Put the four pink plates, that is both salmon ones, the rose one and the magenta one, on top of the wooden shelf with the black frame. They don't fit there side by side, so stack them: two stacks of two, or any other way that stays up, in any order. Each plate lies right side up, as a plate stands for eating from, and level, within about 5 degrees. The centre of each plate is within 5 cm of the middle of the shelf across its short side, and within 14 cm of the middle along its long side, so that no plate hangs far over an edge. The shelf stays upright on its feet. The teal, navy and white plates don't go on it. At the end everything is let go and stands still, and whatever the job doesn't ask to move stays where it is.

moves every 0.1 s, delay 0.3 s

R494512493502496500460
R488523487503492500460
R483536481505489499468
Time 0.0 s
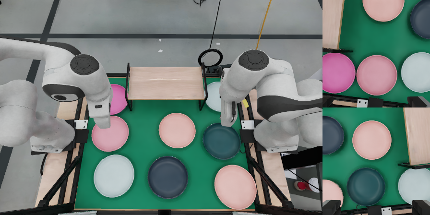C566 R561670323500600499512501599079e676585311 L448673322495600499513499401078e336584309

R481546478506486498489
R480550477507485498508
R484541483505488498500
R484540484505489498500
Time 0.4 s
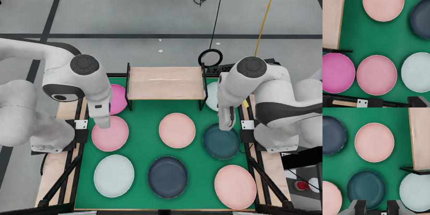C566 R558673319498600501506499600025e672583312 L448673322495600499513499401078e336584309

R483541485505488498500
R481544482506487499500
R484538484505489499500
R484541483505489499500
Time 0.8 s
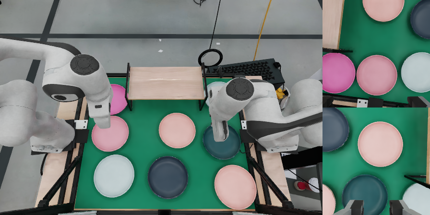C566 R554684314498600506495494600028e661580312 L448673322495600499513499401078e336584309

R482542483505489499500
R479545481506488500500
R482539483504490499500
R480541484504491499500
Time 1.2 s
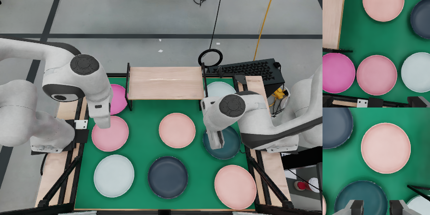C566 R550694309496599511483489598028e649578311 L448673322495600499513499401078e336584309

R479543485504490500500
R476547484505489500500
R481539487503492500500
R482539487502493499500
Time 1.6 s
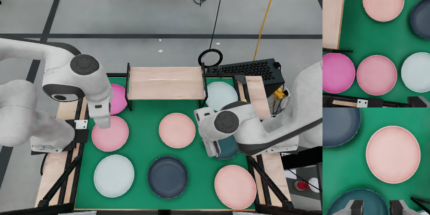C566 R546704304493599516471483594028e636578311 L448673322495600499513499401078e336584309

R483536489501493500500
R484534490502494500500
R486532491501495500500
R489526494501496500500
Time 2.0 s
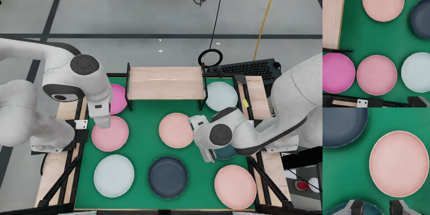C566 R541713301491598520462478590028e622580311 L448673322495600499513499401078e336584309

R490523496500497500500
R492520498500497500500
R493519498
R494518497500498500500
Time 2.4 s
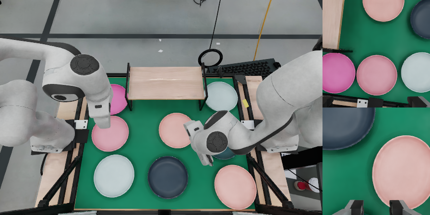C566 R538720299489597521457476587028e613583312 L448673322495600499513499401078e336584309

R494518497500498500500
R495518496501497500500
R495516497
R496514497
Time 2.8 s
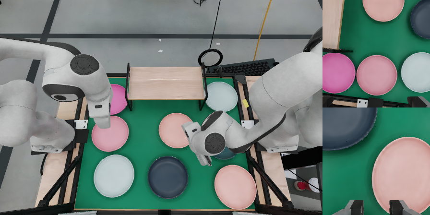C566 R537723299488597522455475586028e608584313 L448673322495600499513499401078e336584309

R497511497
R497509498
R498508498
R498507498
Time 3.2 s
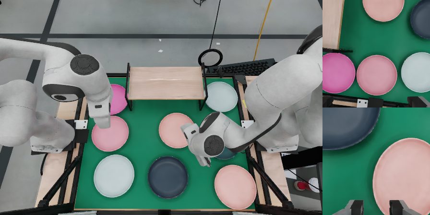C566 R536726299487597523453474584028e606586313 L448673322495600499513499401078e336584309

R499507498
R499505499
R499503499
hold
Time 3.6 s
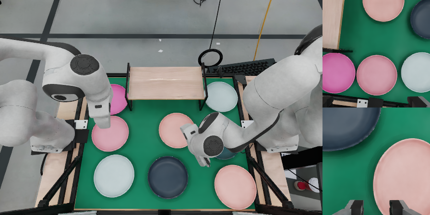C566 R536727298487597523453474584028e604586313 L448673322495600499513499401078e336584309

hold
hold
hold
hold
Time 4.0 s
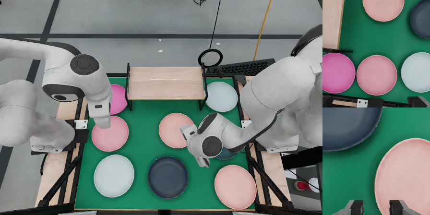C566 R536728298488597522453475584028e603587313 L448673322495600499513499401078e336584309

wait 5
R499511503
R498524505
R496537507
R494547507
R493544505
R492537503
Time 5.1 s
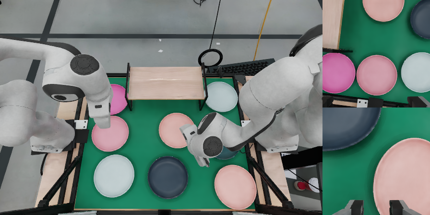C566 R536730299486596523453473584028e601588313 L448673322495600499513499401078e336584309

R492525501
R493514499
R494508498
R495504498
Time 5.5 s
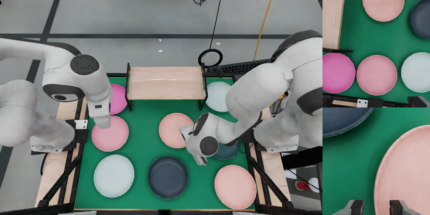C566 R535740301487597523453474584028e592594313 L448673322495600499513499401078e336584309

R496503499
R497504499
R498504500
R499504500
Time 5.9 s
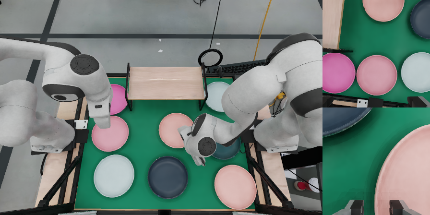C566 R534742301487597523453474584028e590596312 L448673322495600499513499401078e336584309

R500502500
R500501500
R500500500500500501472
R500499500500500501472
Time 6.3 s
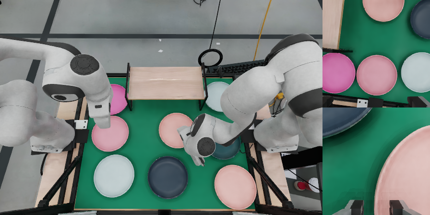C566 R534743301487597522453474584028e589596312 L448673322495600499513499401078e336584309

R500499500500500500485
hold
hold
hold
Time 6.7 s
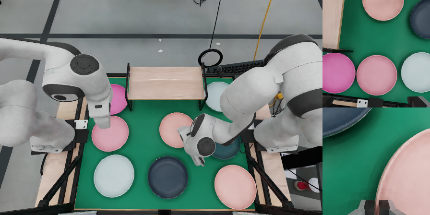C566 R534743301487597522453474584005e589597312 L448673322495600499513499401078e336584309

R500494500
R500489500
R501475500
R501462500
R503445501
R507433505
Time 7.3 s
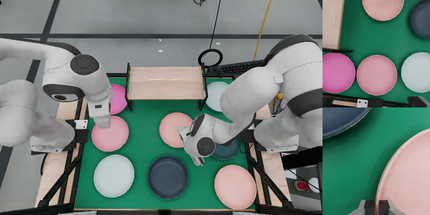C566 R533743301487597522453475585005e590596312 L448673322495600499513499401078e336584309

R511445507
R514461508503499500496
R516479508503499499496
R515490508502499498496
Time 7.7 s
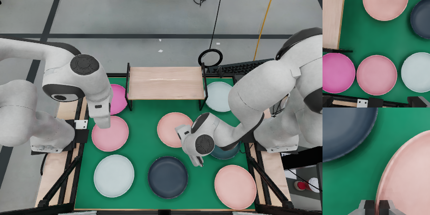C566 R530732299487597520454476586005e596591313 L448673322495600499513499401078e336584309

R513495507502499497496
R510495506502499497496
R508494505
R505494503
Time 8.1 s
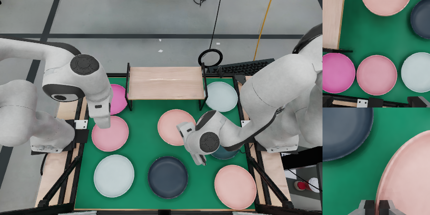C566 R532725300485597520454475585005e604587313 L448673322495600499513499401078e336584309

R503495502
R501497501
hold
hold
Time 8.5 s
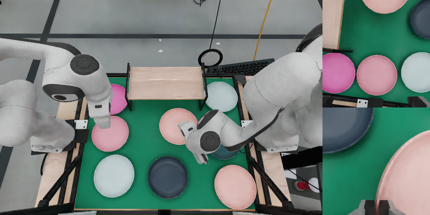C566 R534724301487597522452475584005e605586314 L448673322495600499513499401078e336584309

R499502499
R499502499
R499502499
R499502499
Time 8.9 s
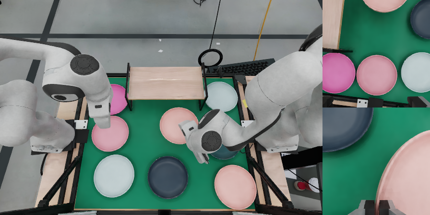C566 R534724301487597522452475584005e607585313 L448673322495600499513499401078e336584309

R499502499
R499502499
R499502499
R495489496500501500496 L502508496501496500460
R491477492500502500496 L504515493502493500460
R487462493501502501496 L507523489503489500467
R484450497502502502496 L508530486504486500488
R484444502502502502496 L508533485504485500509
R486444510502502502496 L508535485504484501500
R487446517502502502496 L508534486504484501500
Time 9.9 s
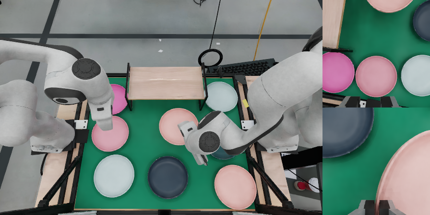C566 R532719299489597521454476586005e610584313 L449676321495600500519501402025e338583309

R487448521502502502496 L508534487504483501500
R491462517 L506526492502487500500
R490465522 L506527492502487500500
R490467527501502501496 L506528492503486500500
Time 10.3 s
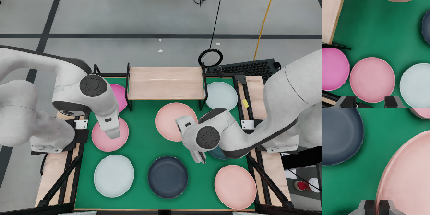C566 R528705300489597522457475586005e619581311 L451684316494600505532506405029e346580308

R488464533 L506531490503485500500
R489470528 L504525492503488501500
R489472532501502501496 L504527493503488501500
R489475535501502501496 L506528493503487501500
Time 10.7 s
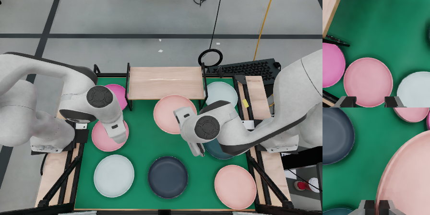C566 R525695306488597523458474587005e626579311 L453691313493599507543509410029e354579307

R488475541501503501496 L508530492504485501500
R490479533 L507525494504489501500
R489483536501502501496 L508526494504489501500
R489486539501502500496 L509527494504488501500
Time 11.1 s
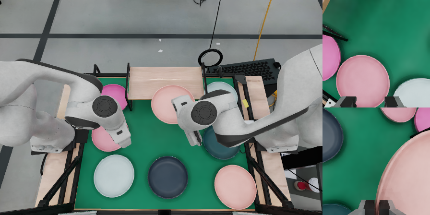C566 R523689315488596524460473588005e629578312 L453698310490599508553512416029e361578306

R488488545501503500496 L510530493504486502500
R489490537 L509525494503489502500
R488497538 L509527494503488502500
R486503539501502500496 L509529494503487502500
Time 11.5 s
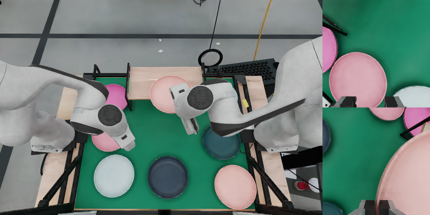C566 R520685326489596525462473588005e629578314 L454705308488599511562516423029e370577307

R484508545 L509532493504486502500
R485507537 L508527494502489501500
R483513536502501502496 L507527494502489501500
R483516532502501502496 L506525495502490501500
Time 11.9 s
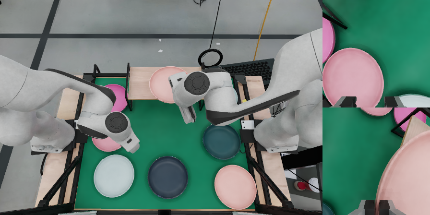C566 R519683337490596525465473589005e628578316 L455712306484598512570520431029e380578308

R483518530502501503496 L506524496502490501500
R484518528502501502496 L505522496502491501500
R485514523502500503496 L505518498501493501500
R486512518502500503496 L504516499501494501500
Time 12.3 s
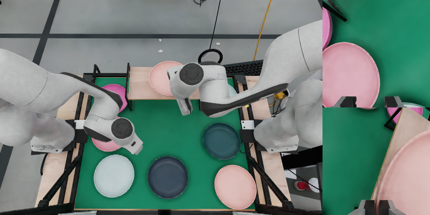C566 R518687346491596525466473590005e623579318 L456719304481597513576523439029e389580311

R486511514502500503496 L504514500501495500500
R488510512502500503496 L504512502501495500500
R488510512502500503496 L503511502501495500500
R489510512502500503496 L503511503501496500500
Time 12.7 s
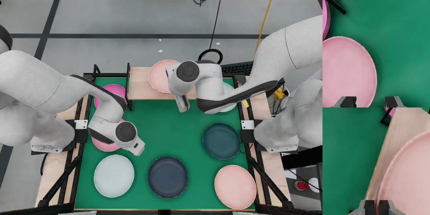C566 R516692351492596526468473591005e619581320 L456723303478597513579525444029e395582312

R489509511502500503496 L503511503501496500500
R489509511502501503496 L503511502501496499500
R489507510503501503496 L503509502501497499500
R489504509503501503496 L503507502
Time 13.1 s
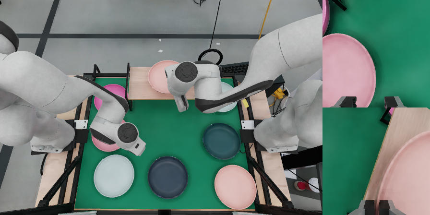C566 R516695352492596525467473591005e616582321 L456725303477596513581526447029e398583313

R490502507502501503496 L503505502
R490501506502501503496 L503504502
R491500506502501503496 L503503502
R491500506502501503496 L502503501
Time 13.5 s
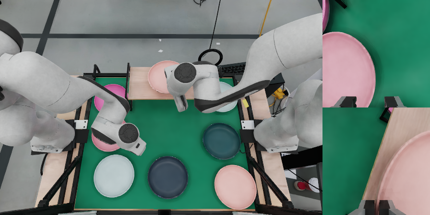C566 R515697353492596526467473591005e615582322 L456727303476596513582527449029e400583313

R492501505502500503496 L501502500
R494501503
R497501501
hold
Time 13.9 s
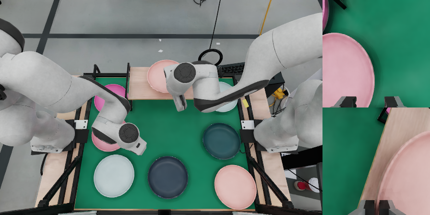C566 R514696354491596527468471590005e614583322 L457728303477596513583526450029e400584314

hold
hold
hold
hold
